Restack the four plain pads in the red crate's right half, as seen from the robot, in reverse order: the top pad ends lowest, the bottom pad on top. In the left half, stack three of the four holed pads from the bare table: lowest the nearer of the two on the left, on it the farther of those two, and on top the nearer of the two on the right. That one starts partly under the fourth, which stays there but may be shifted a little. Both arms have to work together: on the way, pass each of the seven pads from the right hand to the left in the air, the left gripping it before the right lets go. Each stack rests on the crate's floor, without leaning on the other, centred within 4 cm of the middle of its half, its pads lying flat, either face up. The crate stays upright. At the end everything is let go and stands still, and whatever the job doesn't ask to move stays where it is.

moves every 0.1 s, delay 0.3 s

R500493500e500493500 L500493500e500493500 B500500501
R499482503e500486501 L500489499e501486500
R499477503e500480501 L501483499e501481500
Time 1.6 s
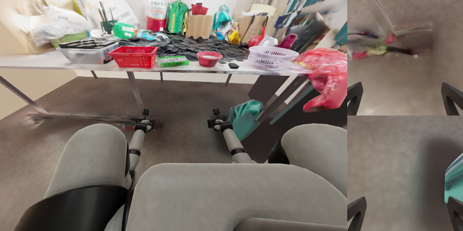C546 R586657384514566574598478501090e574602267 L442657384486565574598520501089e454603267

R500476501e500478500 L501480499e501479500
R500476501e501478500 L500480499e500478500
R500476502e500478501 L500481499e500478500
R500476502e500478501 L500480499e500478500
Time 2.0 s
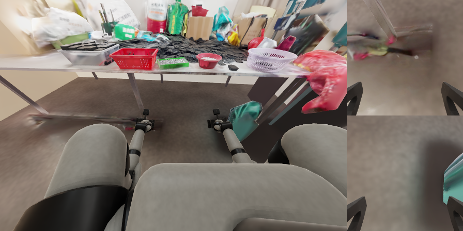C546 R583657385513566574598478503090e573603268 L440656383485565574598520502089e453603266

R499475502e500478501 L501479500e501478500
R499476501e500478500 L501479499e501478500
R500476501e500478500 L500480499e501478500
R500476502e501477501 L500481499e500478500
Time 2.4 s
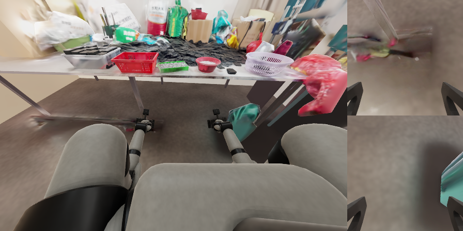C546 R587657385513566574598478503090e576603268 L443657383485565574598520502089e456604266

R500475502e501477501 L501480499e500478500
R500476502e500478500 L500479500e500478500
R499476501e500478500 L500479500e501478500
R499476501e500478500 L500479500e501478500
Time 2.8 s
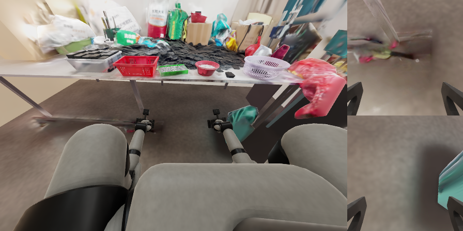C546 R589656382514566574598478501090e576602265 L445656383486565574598520500089e457603265

R500476501e500478500 L501479499e501478500
R500476502e500478501 L501480499e500478500
R500475502e500478501 L500480499e500478500
R500475502e500478501 L500480499e501478500
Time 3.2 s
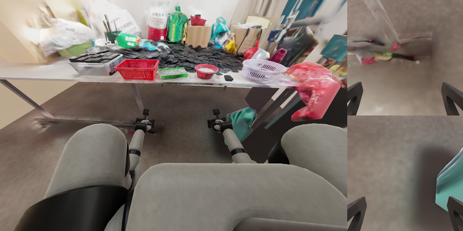C546 R585656384513566574598478502090e573602267 L441655383486565574598520501089e454602266

R500476502e501478501 L501480499e501478500
R500476502e501478501 L501480499e501478500
R500476501e500478500 L500480499e501478500
R500476501e500478500 L500481499e501478500
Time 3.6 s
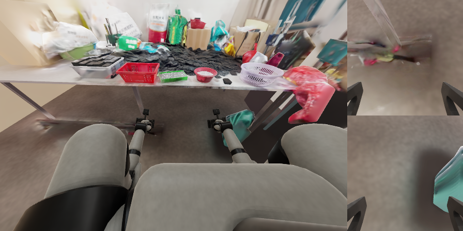C546 R589653388513566574598478502090e577600271 L446653388486565574598520501089e458600271

R499475502e500478500 L500481499e500478500
R499476502e500478501 L501480499e500478500
R500476501e501478500 L500479500e500478500
R500476501e501478500 L500479500e501478500
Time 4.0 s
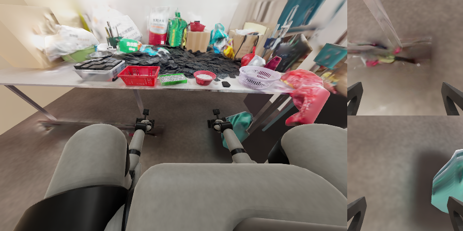C546 R584654379513566574598478502090e573600262 L441653378486565574598520501089e453600261

R500476502e500478501 L501479500e501478500
R500476502e500478501 L501479499e501478500
R500475502e500478500 L500479499e500478500
R500475501e500478500 L500480499e501478500
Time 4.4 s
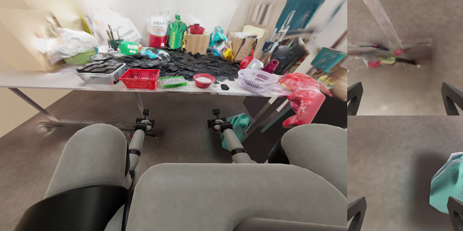C546 R586656384514566574598478501090e573602267 L443656385487565575598520500089e454603267

R499476501e500478500 L500481499e501478500
R499476501e501477501 L501481499e501478500
R500476502e501477501 L501480499e500478500
R500475502e500478501 L500479499e500478500
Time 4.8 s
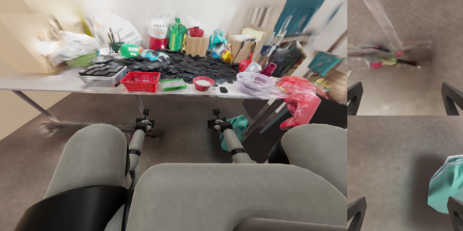C545 R586655389512566574598478503090e575602272 L442655386485565574598520502089e456602269

R499476502e500478501 L500479499e500478500
R500476501e500478500 L501480499e501479500
R500476502e500478500 L501481499e501479500
R500476502e500478501 L500481499e501479500
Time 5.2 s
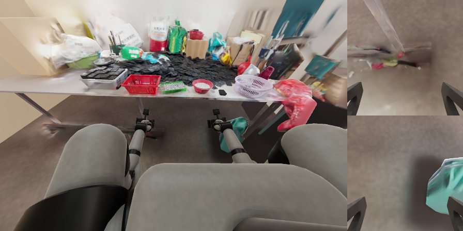C545 R588653384514566574598478501090e575599267 L444652384486565574598520501089e456600266

R500476502e500478501 L500481499e500478500
R500475501e500478500 L501480499e500478500
R499475501e500477500 L500479499e501478500
R499476502e500477501 L500479499e501478500
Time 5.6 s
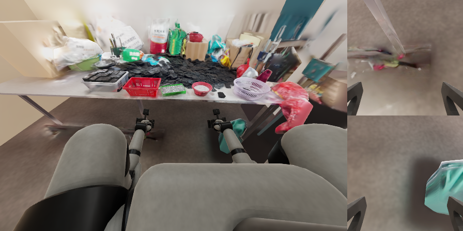C547 R587657382513566574598478502090e576603265 L444657381486565574598520501089e456604264

R500476502e501477501 L501480499e500478500
R500475502e501478500 L501481499e500479500
R500476501e500478500 L500481499e501479500
R499476501e500478500 L500480499e501478500
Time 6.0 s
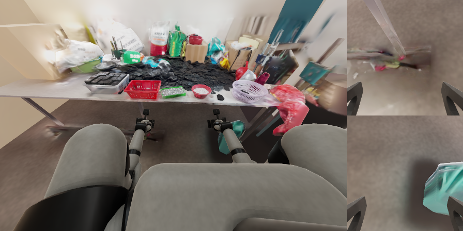C546 R585657384513566574598478502090e574603267 L442656384486565574598520501089e454603266

R500476501e500478500 L501480499e501478500
R500476502e500478501 L501480499e500478500
R500476502e500478501 L500480499e500478500
R500476502e500478501 L500480499e501478500
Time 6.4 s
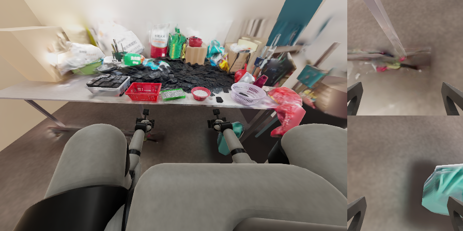C546 R588655384515566573598478500090e574601267 L444655385487565575598520499089e455602268

R500476502e500478500 L500480499e501478500
R499475501e501478500 L501480499e501478500
R500475501e501478500 L501480499e501478500
R500476502e500478501 L500480499e500478500
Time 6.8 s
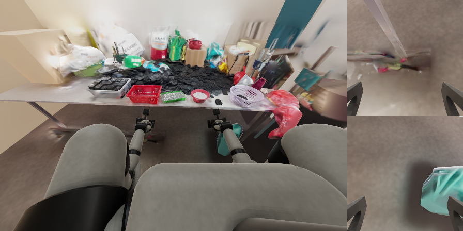C546 R590656383513566574598478502090e578602266 L446655383486565574598520501089e459602265

R500476502e500478501 L500481499e500478500
R500476502e500478500 L500481499e501478500
R500482501e500484500 L500485500e501484500
R499488501e500491500 L501492500e501491500
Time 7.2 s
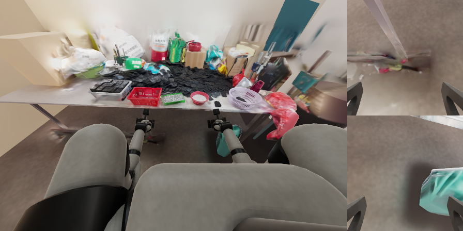C545 R584654388513566574598478502090e573600271 L440654386485565574598520502089e453601269

R500494502e500496501 Le501496500
R500496502e500497501 L500501498e501498500
R500497501e500498501 Le501498500
R499497501e500498501 L501502498e501498500
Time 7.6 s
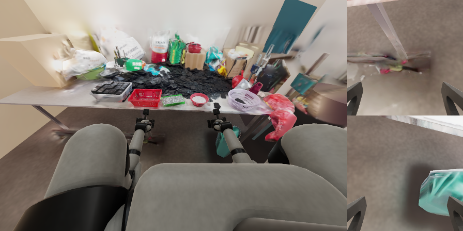C546 R588657385513566574598478502090e576604268 L444657384486565574598520501089e457604266

R499497501
R500498501
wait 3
R502498499 L503497499501502499500
R503497497 L506495498502504497500
R505494493499498501500 L514490495504510493500
R508494488498497502500 L519487491506514491500
R515493482497497502500 L526483487508519489500
R518491479497496502500 L531481484510523487500
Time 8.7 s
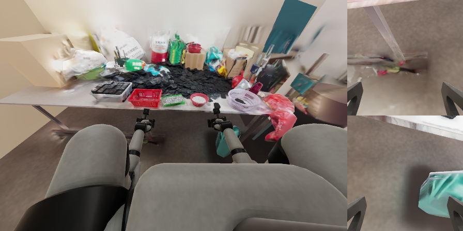C546 R587655385512566575598479503090e578604266 L448655383494564577599515496089e455605263

R522488474497495503500 L529478483510524486500
R524486471496494503500 L529477483510524486500
R526485468495494503500 L532476483511524486495
R525484467495493503500 L532476483511524485495
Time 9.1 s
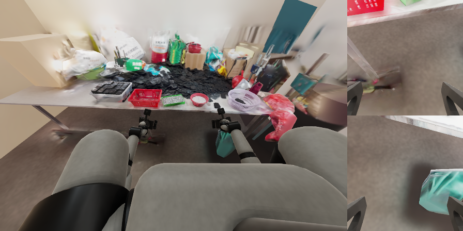C546 R594651378505568573598483509090e585603260 L460647378529551581594499466089e448605254

R525484467496493503500 L532476483510524485500
R525485466495493503500 L530475485511524486500
R524486466495493503500 L530476485511524486500
R523485467495493503500 L531473486511524485500
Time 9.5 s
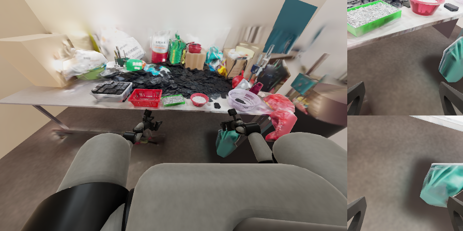C546 R605643366496571570598488518090e595600249 L475636372566528570575488435084e444603250

R521486468495493504500 L534471487511524484500
R520486469495493504500 L535472487511524484500
R518488473496494503500 L534471487512524485494
R515490476497495503500 L533470488512524485494
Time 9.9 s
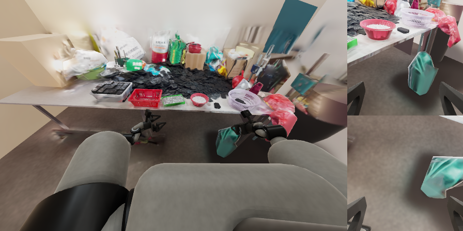C546 R616636353487575565596494527090e603595239 L486628365589505545545487412084e445603255

R510492482497496503500 L529473490510520486500
R509494485497496502500 L525476492509517488500
R504495490498497501500 L517483495506511492500e504491521
R504497493 L511488498504507495500e498490516
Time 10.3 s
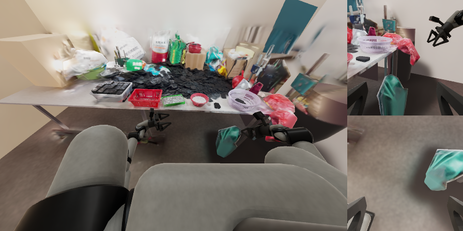C546 R623631344480577561595499533090e606590233 L499619359597482513512494401078e449602264

R500500496 L504494500503503498500
L498498501
L498498501
L498497501
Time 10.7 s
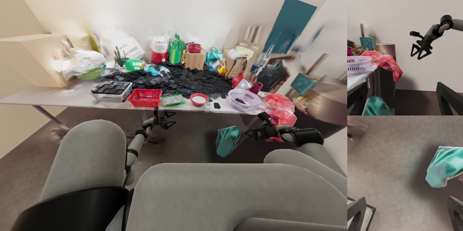C546 R625630341479578559594500535090e607589231 L506615356596473499499499400078e452600271

L498497501
L498497501
L499498501
L499498501
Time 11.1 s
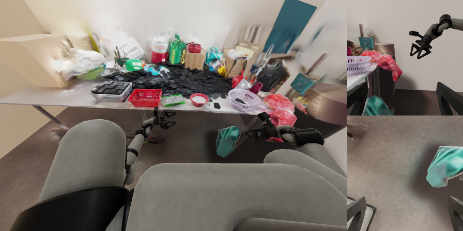C546 R625630341478578559594500535090e607589231 L505615356596472499499499400078e452600271

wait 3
B505501501
B510501501
B515501500
B518502500
B520502500
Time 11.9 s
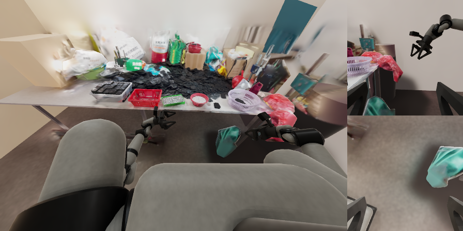C546 R624630341478578559594500535090e607589232 L505614357596472499499500400078e452600272

B520502500
B520503500
B520503500
B519503500
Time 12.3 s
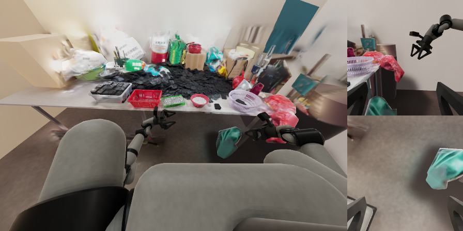C546 R623629341478578559594500535090e606588231 L503613357596472499499500400078e450599272

B519503500
B519502500
B519502500
B520502500
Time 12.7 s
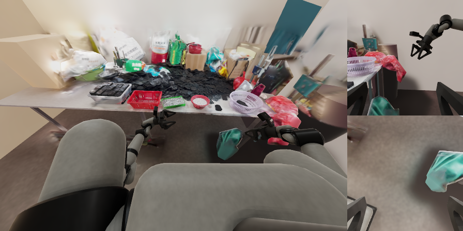C546 R623633341478578559594500534090e605592231 L504617358596472498498500400078e450603273

B520503500
B520503500
B520503500
B519503500
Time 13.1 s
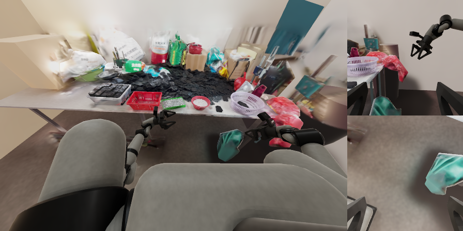C546 R622631340478578559594500535090e605591230 L503616357596472499499500400078e449602271

B519503500
B519503500
B519503500
B520502500
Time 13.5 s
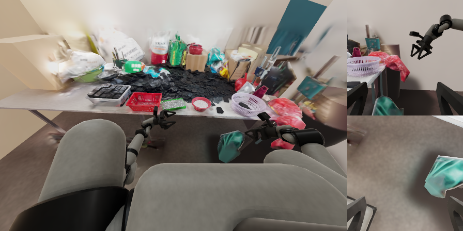C546 R624629340478578559594500534090e606588230 L505613358596472498498500400078e451599273

B520502500
B520502500
B519503500
B519503500
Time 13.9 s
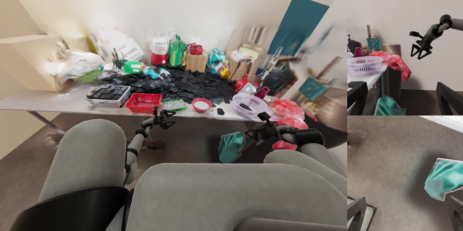C546 R622627341478578559594500535090e605586231 L503612358596472499499500400078e449598273

B519503500
B519503500
B520503500
B520503500
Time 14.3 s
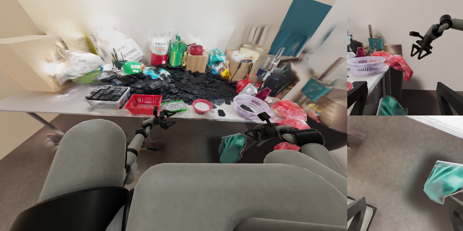C546 R619627340478578559594500535090e602586229 L500611356596472499499500400078e446597271

B520502500
B520502500
B519502500
B519503500
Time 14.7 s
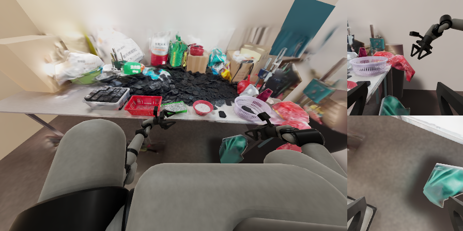C546 R622630343477578559593500536090e607589233 L503614358596472500501500400078e451600271

B519503500
B519503500
B520503500
B520503500
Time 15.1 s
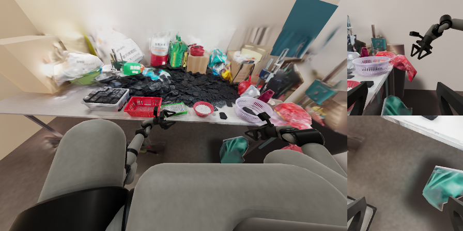C546 R621630342478578559594500535090e603589232 L502614358596472499499500400078e448600273

B520503500
B520502500
B519502500
B519502500
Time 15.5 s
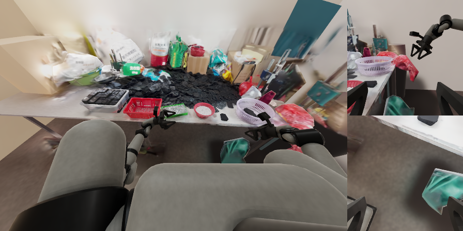C546 R619629339478578559594500535090e602588229 L499613355596472499499500400078e446599269

B519503500
B519503500
B520503500
B520503500
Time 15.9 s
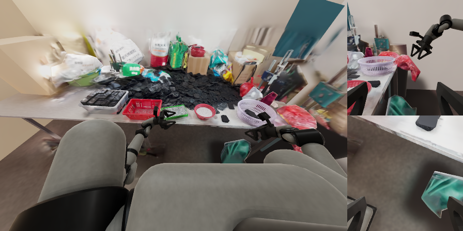C546 R623630340478578559594500535090e606589230 L504615357596472499499500400078e450600271

B520503500
B520503500
B519502500
B519502500
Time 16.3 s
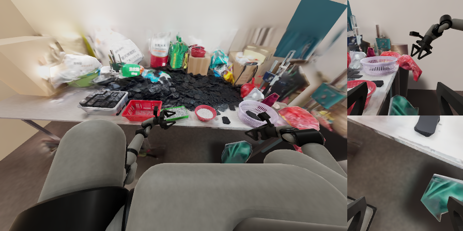C545 R621627345477578559593500537090e606586235 L501611359596472501501500400078e449597273

B519502500
B519503500
B520503500
B520503500
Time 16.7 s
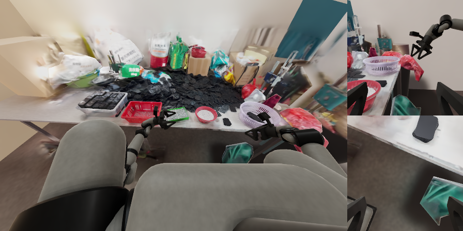C546 R627630342478578559594500535090e610589232 L507614358596472499499500400078e454600272

B520503500
B520503500
B519503500
B519502500
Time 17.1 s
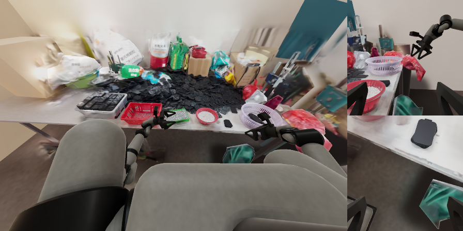C547 R624629341478578559594500535090e607588230 L504613356596472499500500400078e451599271

B519502500
B519502500
B520503500
B520503500
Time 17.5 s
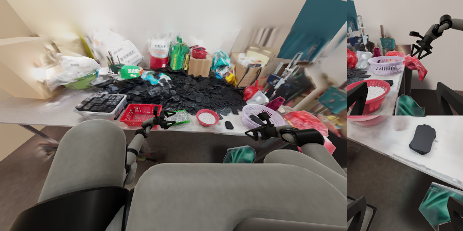C546 R624630338478578559593500536090e607589227 L504615353596472500500500400078e451601268

B520503500
B520503500
B519503500
B519503500
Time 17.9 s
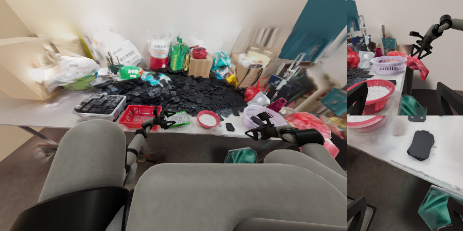C546 R624630342478578559594500535090e606589231 L504614358596472499499500400078e451600272

B519502500
B519502500
B520502500
B520503500
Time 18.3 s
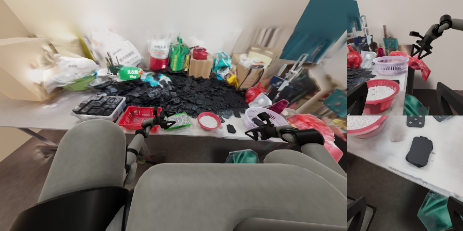C546 R623629341478578559594500535090e606588231 L504613357596472499499500400078e451599272

B520503500
B519503500
B519503500
B519503500
